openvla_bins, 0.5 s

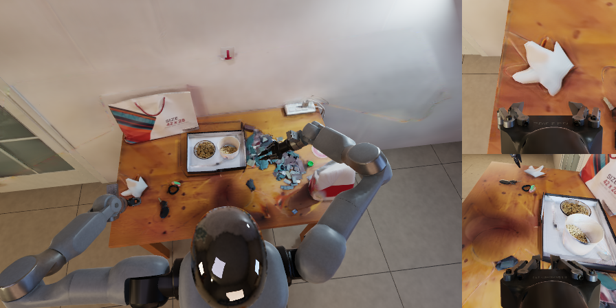R 141 18 1332, -74 36 58, -12 -91 40, 18. L -486 232 1331, -4 9 100, 99 -12 5, 80. Camera 1303, -3 -49 -87

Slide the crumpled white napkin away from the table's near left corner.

128 128 128 128 128 128 45 126 118 158 128 128 128 200
